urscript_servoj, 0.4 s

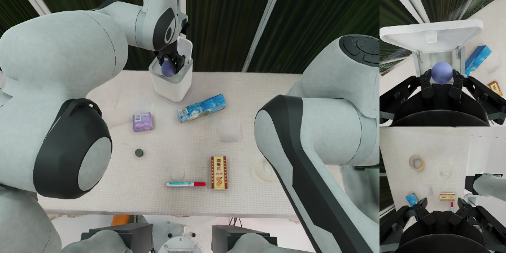R joints 0 -41 1 -155 0 113 45, 325 -249 305, -2 0 -100, -100 -1 2, 85. L joints -18 27 1 -98 -2 125 -28, 639 59 182, 0 -2 -100, -53 -85 2, 56. Camera 124 -20 853, 38 -1 -93, 2 -100 2
servoj([-0.0061, -0.7093, 0.0103, -2.6977, 0.0082, 1.9729, 0.7775]) # right
rq_move(0) # right
servoj([-0.3097, 0.4712, 0.0207, -1.7157, -0.0291, 2.1897, -0.4928]) # left
rq_move(87) # left

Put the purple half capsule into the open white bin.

servoj([-0.3243, 0.5011, 0.0326, -1.6654, -0.0150, 2.1669, -0.5306]) # left
rq_move(208) # left
